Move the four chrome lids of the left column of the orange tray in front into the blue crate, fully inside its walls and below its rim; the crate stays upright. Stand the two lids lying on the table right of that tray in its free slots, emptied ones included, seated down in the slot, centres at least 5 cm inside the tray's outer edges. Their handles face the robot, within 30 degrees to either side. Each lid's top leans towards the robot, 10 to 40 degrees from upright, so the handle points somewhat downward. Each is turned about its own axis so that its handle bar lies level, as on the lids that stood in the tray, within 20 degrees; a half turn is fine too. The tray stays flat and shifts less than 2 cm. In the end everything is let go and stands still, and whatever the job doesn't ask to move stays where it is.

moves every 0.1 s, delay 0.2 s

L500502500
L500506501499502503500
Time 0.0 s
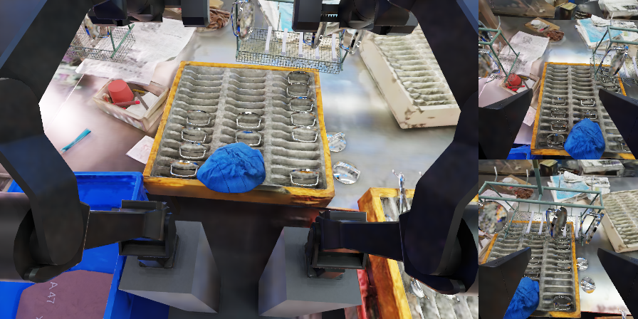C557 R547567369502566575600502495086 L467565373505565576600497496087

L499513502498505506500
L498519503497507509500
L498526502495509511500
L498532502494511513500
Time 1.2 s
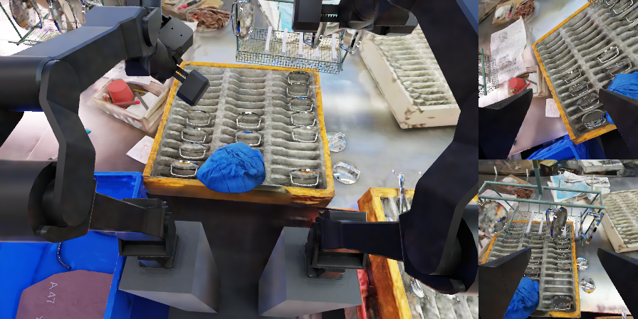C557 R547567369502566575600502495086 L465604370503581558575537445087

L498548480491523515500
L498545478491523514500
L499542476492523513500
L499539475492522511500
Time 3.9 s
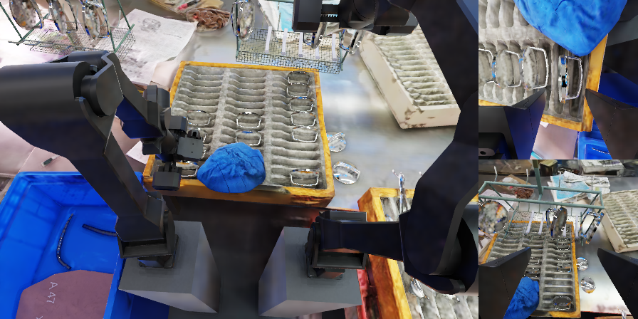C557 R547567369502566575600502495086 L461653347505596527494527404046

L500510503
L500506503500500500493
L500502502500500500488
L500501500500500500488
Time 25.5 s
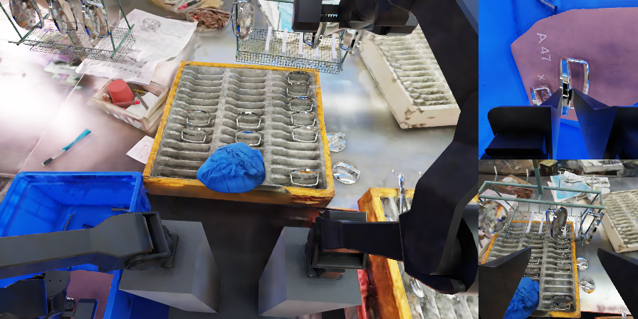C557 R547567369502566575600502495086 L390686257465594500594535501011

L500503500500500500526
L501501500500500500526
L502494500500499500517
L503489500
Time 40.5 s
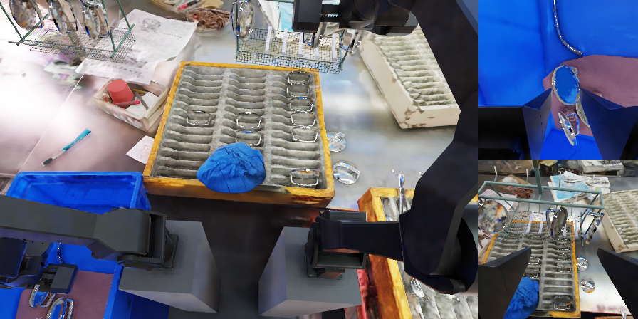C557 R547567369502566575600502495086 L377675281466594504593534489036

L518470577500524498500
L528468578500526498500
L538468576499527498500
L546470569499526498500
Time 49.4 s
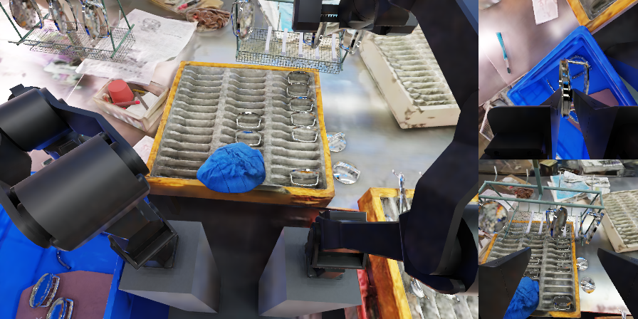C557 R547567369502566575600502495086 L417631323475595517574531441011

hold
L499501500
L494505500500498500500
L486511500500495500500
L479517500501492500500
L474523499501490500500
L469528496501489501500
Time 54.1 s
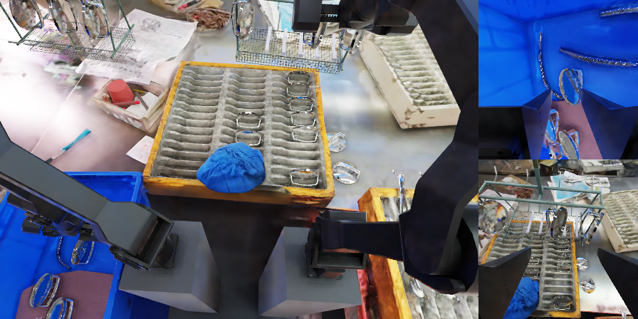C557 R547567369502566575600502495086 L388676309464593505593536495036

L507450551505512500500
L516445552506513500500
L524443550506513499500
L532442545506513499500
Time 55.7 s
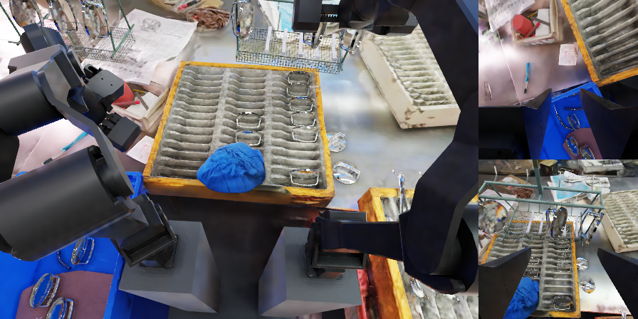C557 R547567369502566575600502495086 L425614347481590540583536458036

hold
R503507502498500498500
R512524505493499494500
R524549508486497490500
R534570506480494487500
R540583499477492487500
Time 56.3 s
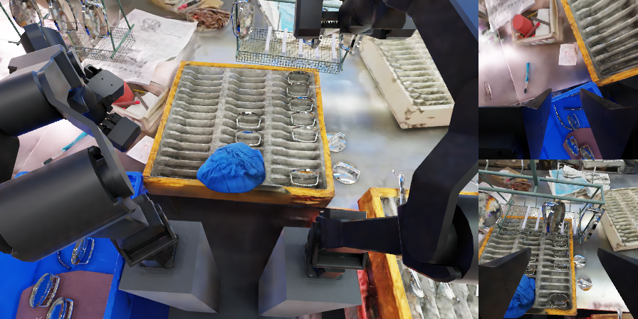C557 R552576370506572569600495497086 L425614347481590540583536458036

R541587489475491489500
R538584481475489491500
R531573475478490495500
R523557475483492498500
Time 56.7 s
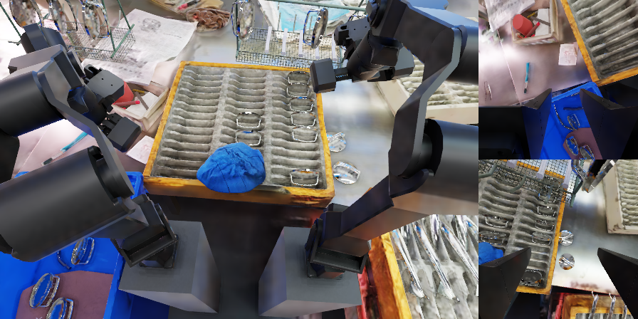C557 R567609365510591541598483514086 L425615347481590540583536458036

R513535483489495499500
R505514493496497500500
R501502499
hold
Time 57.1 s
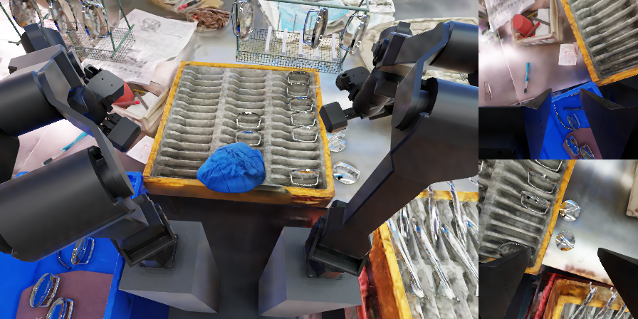C557 R573625357507596526596486526086 L425615347481590540583536458036

hold
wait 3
R501502501499499499500
R504507502498496498500
R509514504497492498500
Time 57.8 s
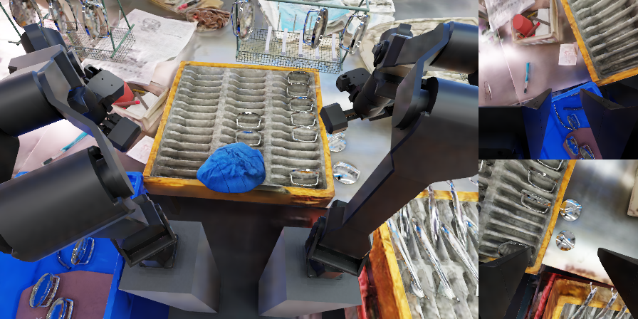C557 R573625357507596527596486526086 L425615347481590540583536458036

R513521505497488497500
R516528505496485496500
R517534504495482496500
R519538503494480496500
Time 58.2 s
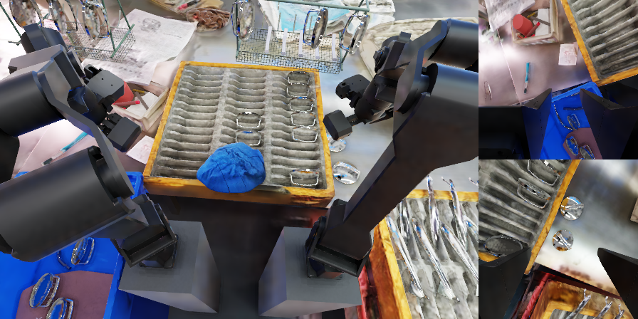C557 R578632358506597523590484541086 L425615347481590540583536458036

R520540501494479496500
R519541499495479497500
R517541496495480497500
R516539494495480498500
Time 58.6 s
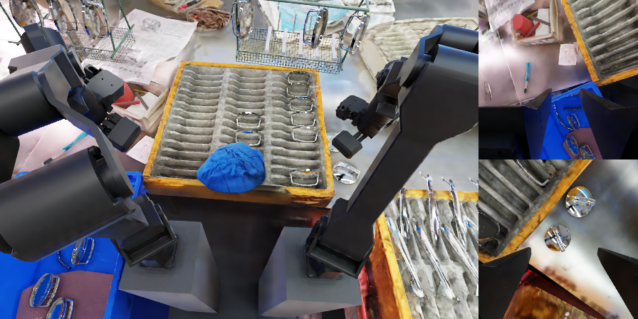C557 R585649358504599516574486566086 L425615347481590540583536458036

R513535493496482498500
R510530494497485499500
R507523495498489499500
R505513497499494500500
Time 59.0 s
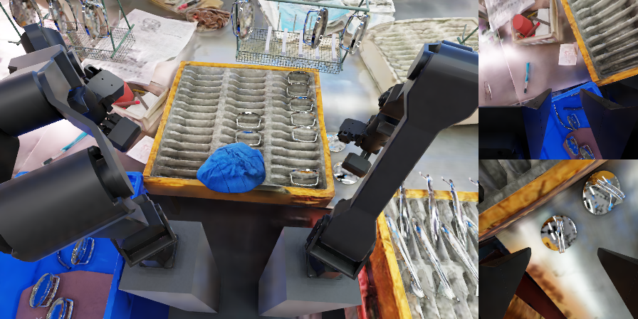C557 R590663355502599512555490583086 L425615347481590540583536458036

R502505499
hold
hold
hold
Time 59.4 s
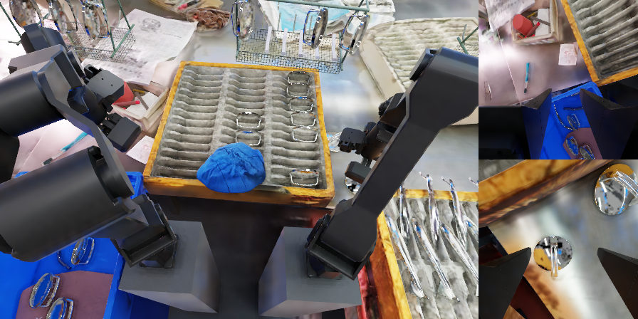C557 R591666354500599511551491586086 L425615347481590540583536458036

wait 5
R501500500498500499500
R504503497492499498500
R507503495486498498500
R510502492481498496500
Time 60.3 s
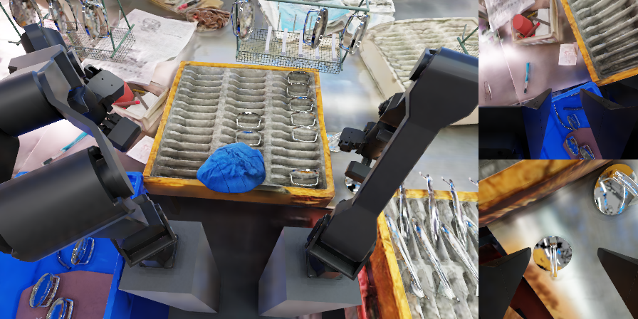C557 R592666355501600508550493586086 L425615347481590540583536458036

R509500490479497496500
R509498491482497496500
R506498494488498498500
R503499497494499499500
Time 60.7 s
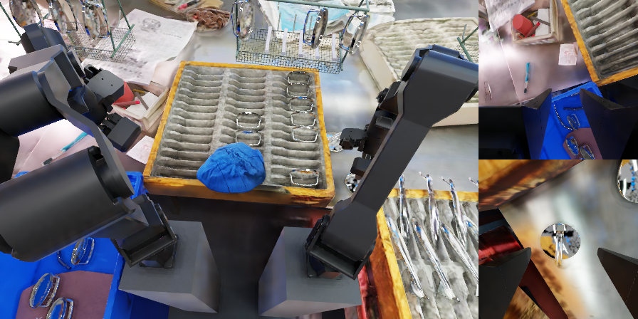C557 R595666351505598481547514587086 L425615347481590540583536458036

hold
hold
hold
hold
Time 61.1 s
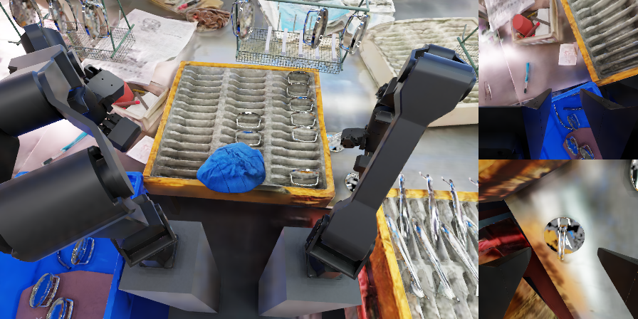C557 R596666350506597477546518587086 L425615347481590540583536458036

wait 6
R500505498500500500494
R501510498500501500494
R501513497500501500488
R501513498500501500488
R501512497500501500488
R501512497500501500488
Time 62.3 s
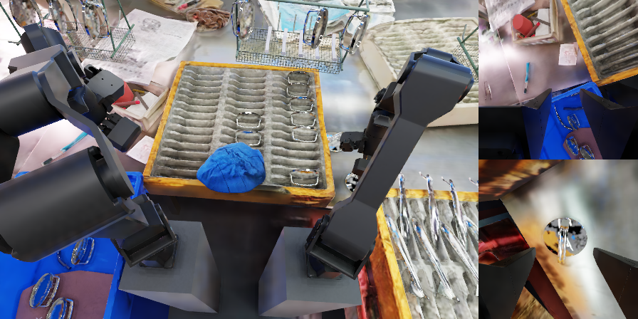C557 R596671350506597477546518587060 L425614347481590540583536458036

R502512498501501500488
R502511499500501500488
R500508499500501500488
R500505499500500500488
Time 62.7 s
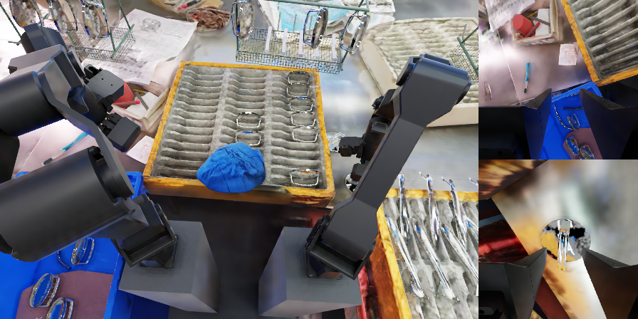C557 R597675348506597477548518586047 L425614347481590540583536458036

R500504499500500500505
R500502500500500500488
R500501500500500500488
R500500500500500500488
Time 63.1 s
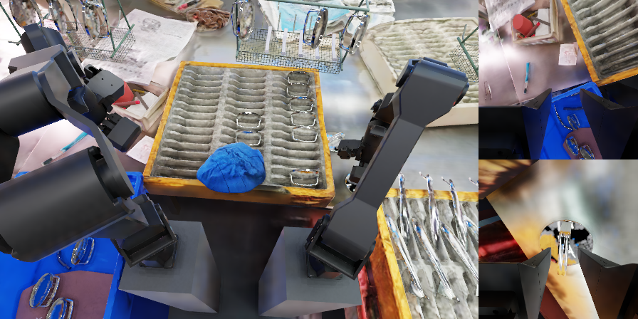C557 R596677348505597476548518586022 L425614347481590540583536458036

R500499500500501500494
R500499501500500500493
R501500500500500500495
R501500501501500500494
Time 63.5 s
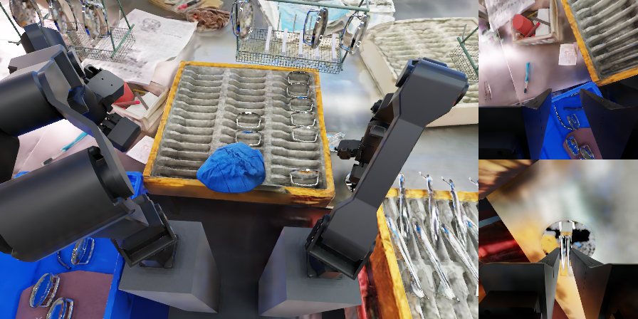C557 R596677348505597477548518586011 L425614347481590540583536458036

R499500500500500500494
R500500500500500500495
R501500500500500500495
R499495501500500500504
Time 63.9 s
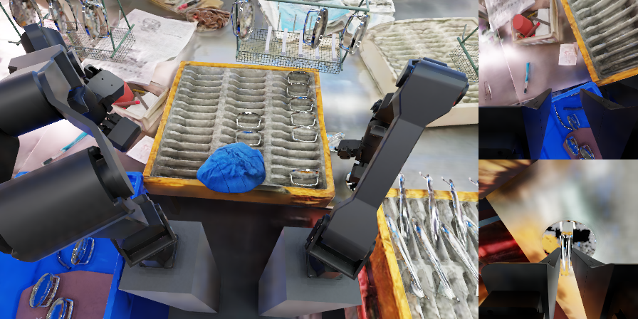C557 R596677348505597477548518586010 L425615347481590540583536458036

R499489502
R499485502
R499485503
R498485503
R499484504
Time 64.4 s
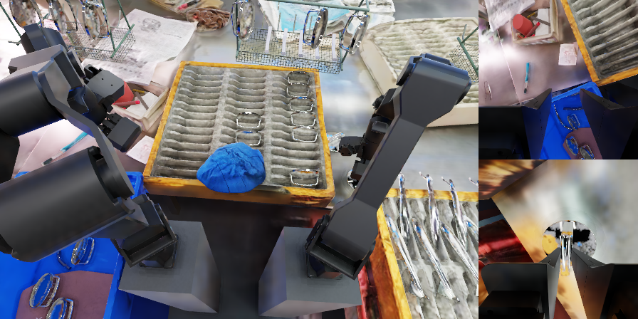C557 R596672349506597477548518586010 L425615347481590540583536458036

R500491502
R500497501
hold
hold
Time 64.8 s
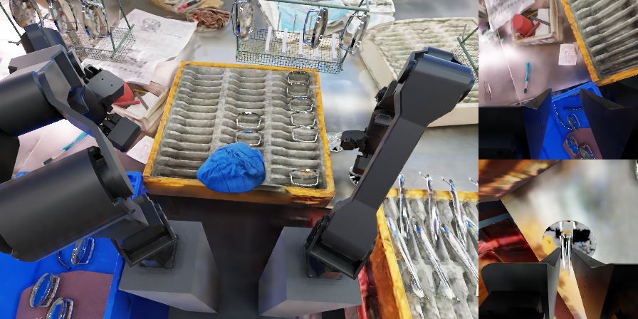C557 R596668350506597477548518586010 L425615347481590540583536458036

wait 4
R499498501501501500500
R498496503503503499500
R496492505505507498500
R494489507508511497500
R492485508511514496500
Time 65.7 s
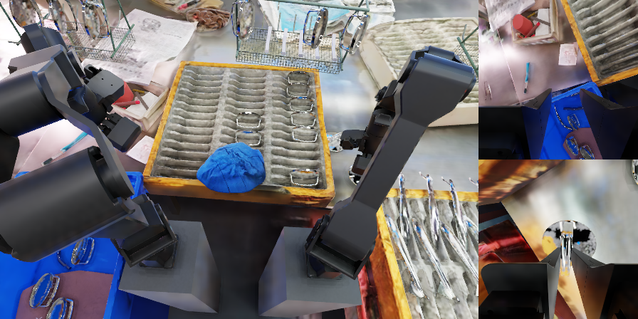C557 R595667350506598479552514584010 L425614347481590540583536458036

R490482509514516496500
R488479510516518497500
R486478509518520498500
R484476509519521499500
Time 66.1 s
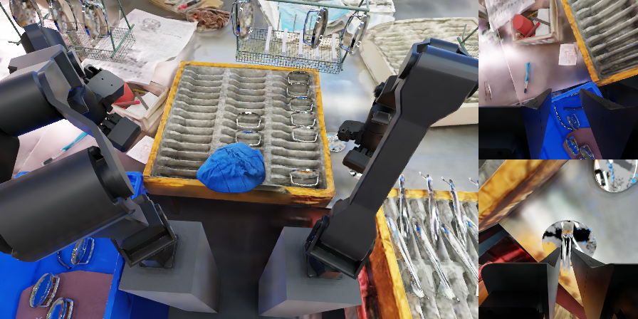C557 R592660354510599495569497572010 L425614347481590540583536458036

R483475507520522501500
R482473506521522503500
R480474504522521504500
R480474503522521506500
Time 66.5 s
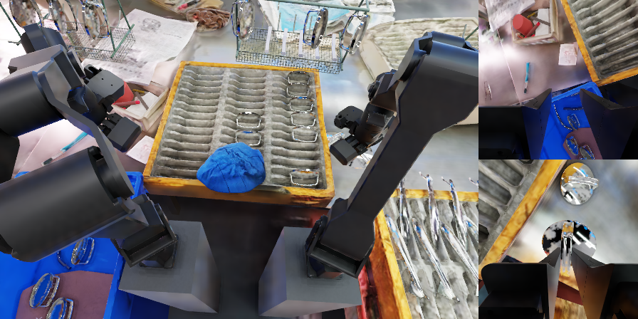C557 R585650357514597519587479544010 L425615347481590540583536458036

R480476501521520508500
R480477499521518510500
R481479498519516510500
R482481497518514510500
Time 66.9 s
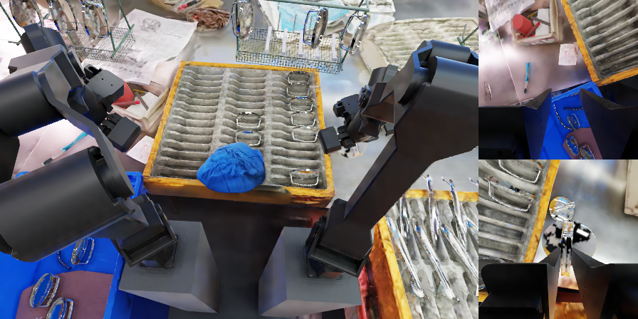C557 R577641359516589543597478510010 L425615347481590540583536458036

R484484496516512510500
R486487495513509510500
R489489496510507508500
R491491498508505506500
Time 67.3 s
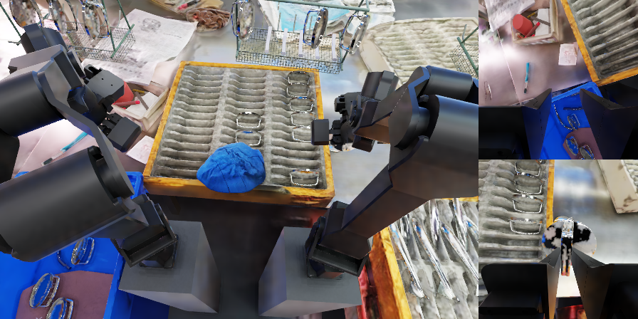C557 R571634358515579559599490489010 L425615347481590540583536458036

R495496498505503504500
R498499499
hold
hold
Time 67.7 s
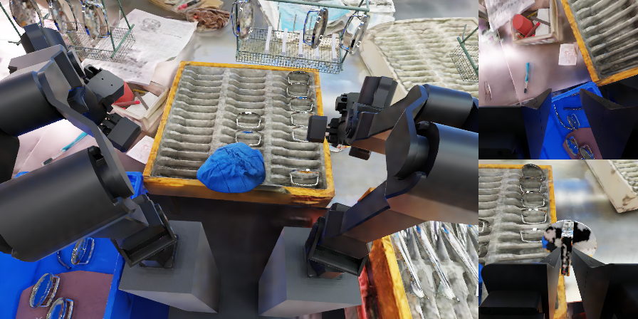C557 R568632357514575565598497483010 L425615347481590540583536458036

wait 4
L501500501499501499500
L508502504496503495500
L517504508492506490500
L525506510488509485500
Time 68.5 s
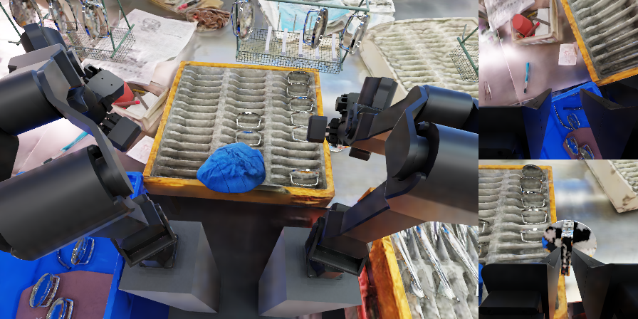C557 R568632357514575565598497483010 L426615347483591538584533457036

L531506510485510482500
L536505510483511481500
L538503509481511481500
L537502507481510481500
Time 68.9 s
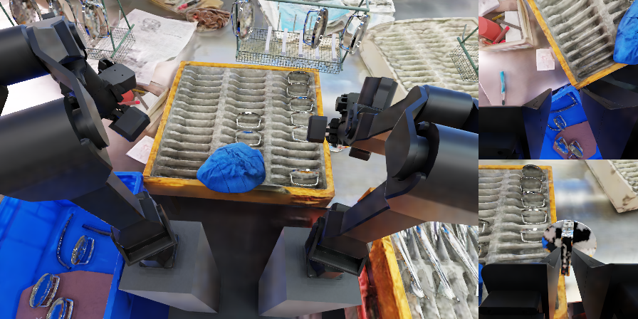C557 R568632357514575565598497483010 L438617350508598519581504442036

L535500505481509482500
L530498503483507485500
L523497502487505489500
L514499501492503494500
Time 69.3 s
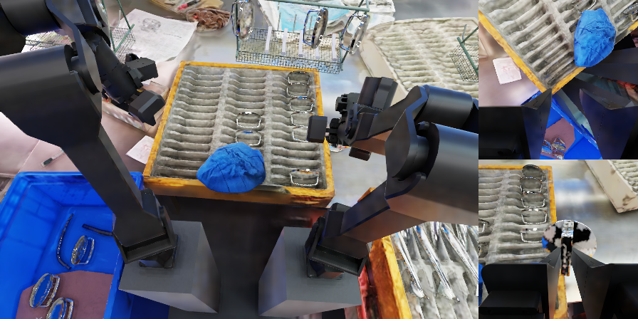C557 R568632357514575565598497483010 L452616352531595490571470436036

L506499500497501497500
hold
hold
hold
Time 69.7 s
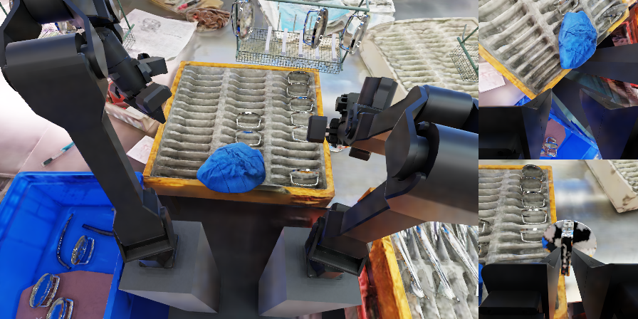C557 R568632357514575565598497483010 L456616352536592483568462437036

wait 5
R498500501
R494500504501500502500
R487500508503500505500
R480499513505500508500
R472500515506500511500
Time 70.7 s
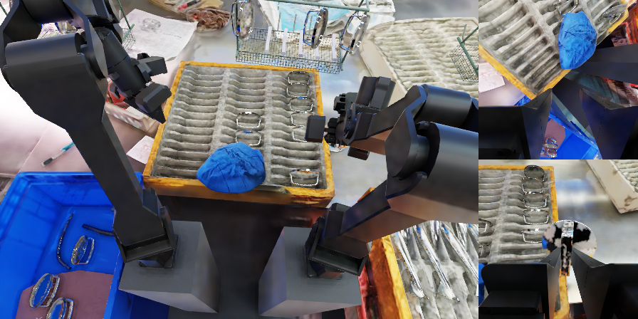C557 R566632359512574566599499483010 L456616352536592483567462437036

R465500517506499513500
R459500517506498515500
R452499516506497518500
R447498514505497520500
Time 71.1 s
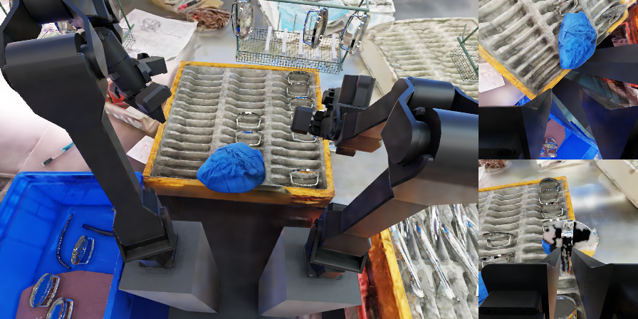C557 R553632366500569572597516484010 L456616352536592483567462437036

R442498511504497522500
R439499506503496524500
R435498501501495525500
R434498495499494525500
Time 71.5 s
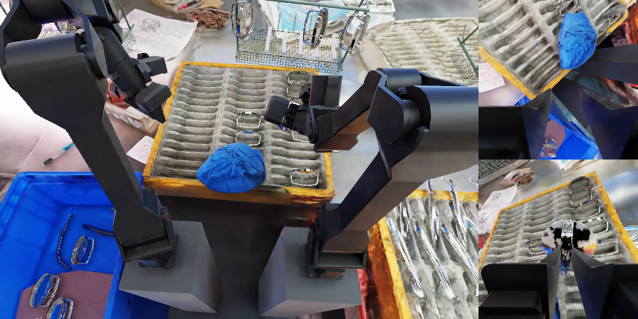C557 R531632372479560577589544490010 L456616352536592483567462437036

R434498490497493525500
R435498485495492525500
R437497480493492524500
R441497476492492522500
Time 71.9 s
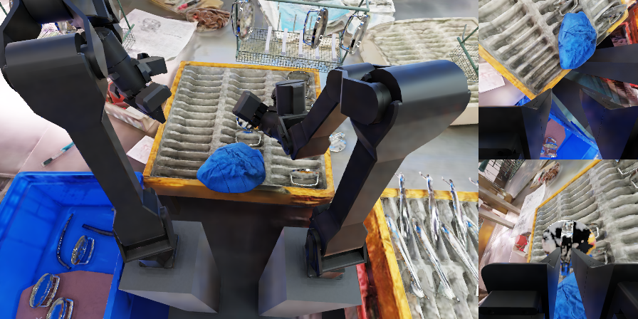C557 R504631370454550574569572495010 L456616352536592483567462437036

R445498473491491521500
R451498471490491519500
R457497471490492517500
R464499472490493514500
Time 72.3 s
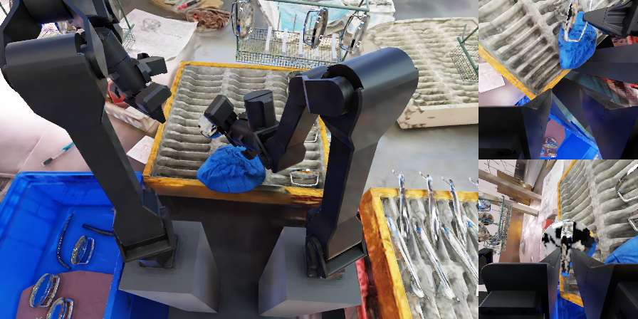C557 R481630361434540563546589493010 L456616352536592483567462437036

R470499474491493512500
R477498478492494510500
R483498484494495507500
R490499491497497504500
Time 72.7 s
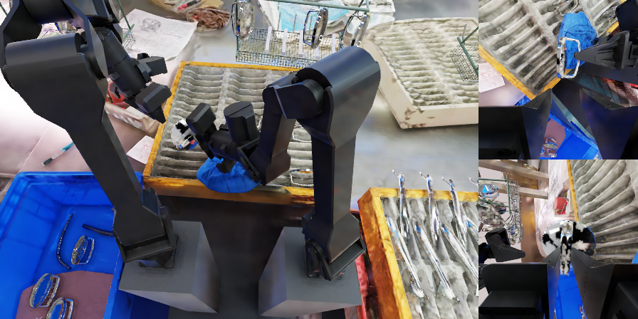C557 R468629351422534553530594485010 L456616352536592483567462437036

R496500496
hold
hold
hold
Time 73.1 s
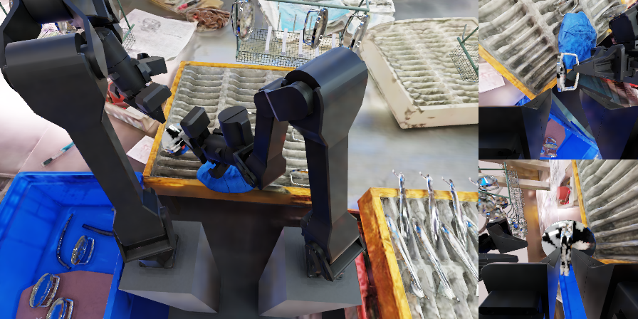C557 R465629349419532550527595484010 L456616352536592483567462437036

hold
L501505500497500499500
L502510499494501497500
L501512499493501496500
L501511500494501496500
L501507500496500497500
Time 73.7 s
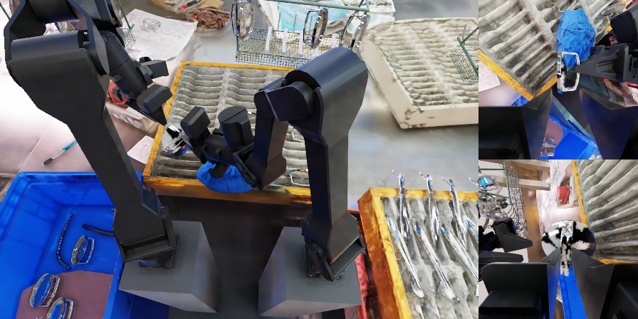C557 R465629349419532550527595484010 L456619352538589477566456439036

L501507500496500497500
L501508500496501497500
L501508500496501497500
L500505500
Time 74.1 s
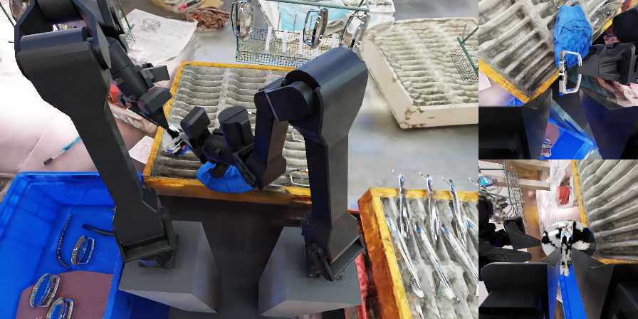C557 R465629349419532550528595484010 L457622352542586471563450441036

L501504499
L502504498
L503505498
L503504499
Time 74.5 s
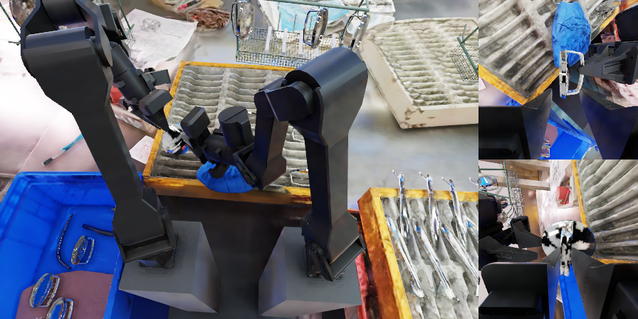C557 R465629349420532550528595484010 L457624351543585469562447442036

L503504499
L502503499
L501503498
L502504498
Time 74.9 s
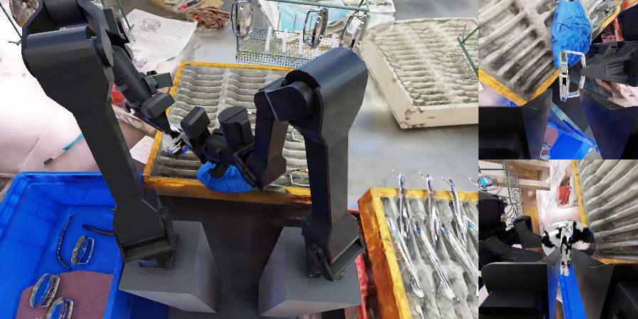C557 R465629349420532550528595484010 L458626351543585469562448442036

L502504499
L502504499
L502504499
L502504498
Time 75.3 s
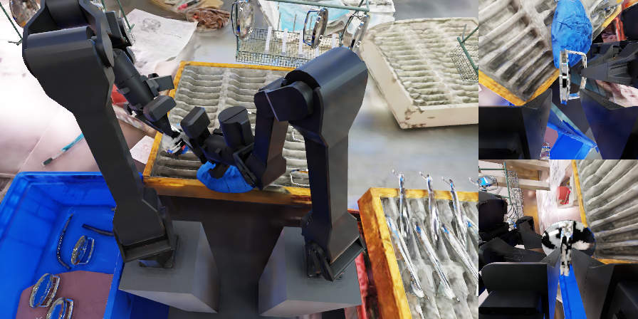C557 R465629349420532550528595484010 L458627350543585469562448442036

L502503499
L502503499
L502503499
L501502499500500500494
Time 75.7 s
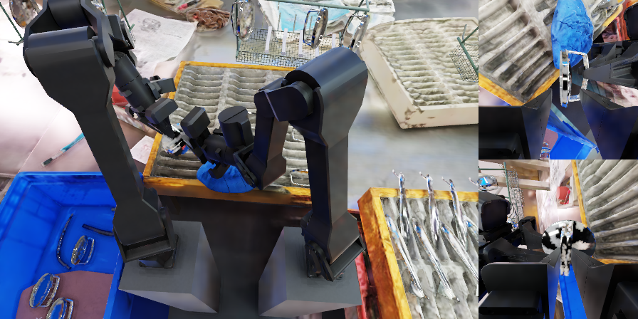C557 R465629349420532550528595484010 L459628350543585469562448442036

L500501499500500500494
L500500499500500500488
L500500500500500500488
L500500500500499500488
